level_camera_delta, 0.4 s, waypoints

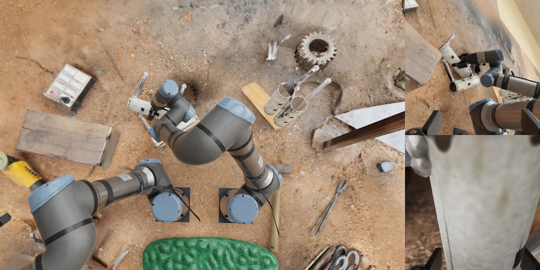R -275 1231 402, -42 91 -2, -32 -17 -93, 87. L -600 779 -82, 57 47 68, 61 -79 3, 88. Camera 1257, -1 98 21, 100 1 0

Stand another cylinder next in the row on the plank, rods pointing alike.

R498502500500500500497 L500500500500500500500
